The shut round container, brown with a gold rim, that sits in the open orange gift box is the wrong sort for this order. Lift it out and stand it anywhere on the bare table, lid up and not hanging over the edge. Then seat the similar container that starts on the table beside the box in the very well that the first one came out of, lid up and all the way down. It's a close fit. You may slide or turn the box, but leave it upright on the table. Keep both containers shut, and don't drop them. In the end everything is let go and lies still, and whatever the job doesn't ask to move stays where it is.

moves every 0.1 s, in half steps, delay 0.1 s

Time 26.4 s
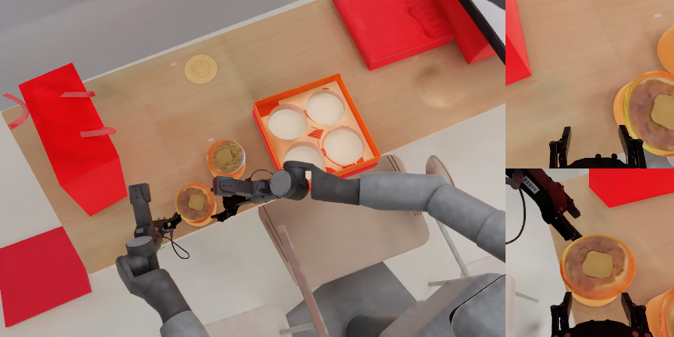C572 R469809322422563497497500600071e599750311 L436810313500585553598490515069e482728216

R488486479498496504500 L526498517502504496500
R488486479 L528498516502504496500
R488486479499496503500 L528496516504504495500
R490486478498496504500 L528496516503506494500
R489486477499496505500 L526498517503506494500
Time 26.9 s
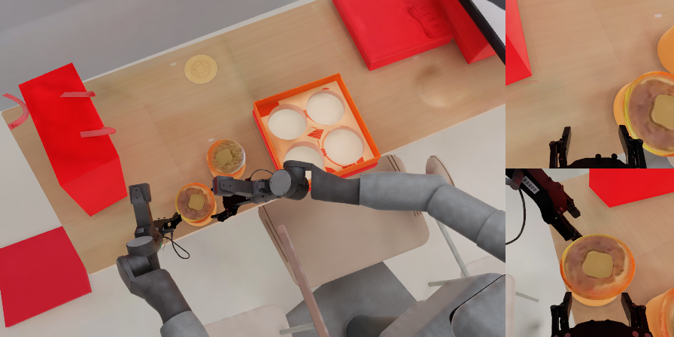C572 R469809322423563497497500600071e599750311 L436810313500585553598490515069e481728215

R488486479499496505500 L526498517502504496500
R489486481498494504500 L526496517502504496500
R489486481498494504500 L529496518503504494500
R488486479 L528496516503504494500
R490486478 L526496517504504495500
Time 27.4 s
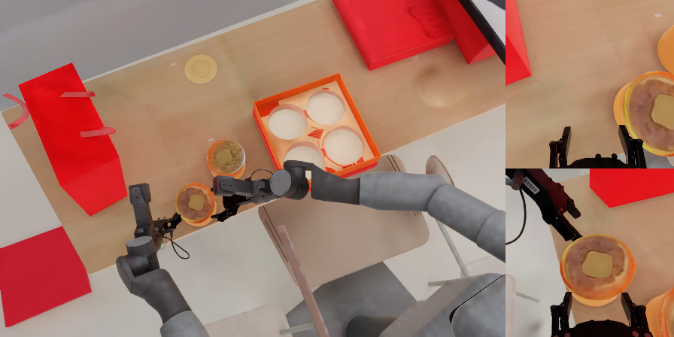C572 R469809322422563497496501600071e599750311 L436810313500585553598491515069e482728216

R490486478 L526496517504504495500
R488486479 L531496517504504495500
R487486482 L535496517503504494500
R487484482 L535494517503506494500
R486482480 L533492518503506494500
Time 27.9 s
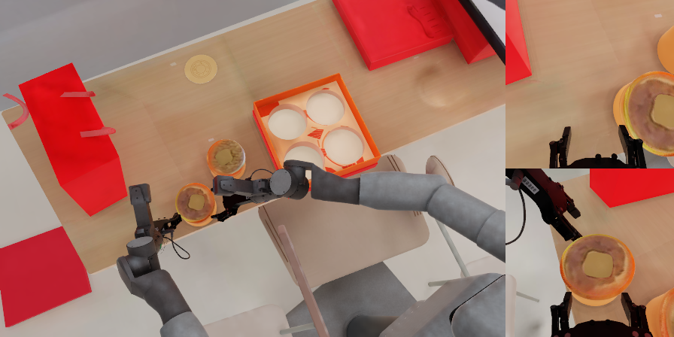C572 R469809322422563496496501600071e599749311 L436810313500585553598491515068e481728215

R486474480 L532488519503506494500
R485468481 L532482519503506494500
R485462481499496505500 L532478519504506495500
R487462482499496505500 L533478518504506495500
R487470482499496505500 L534486519503506494500
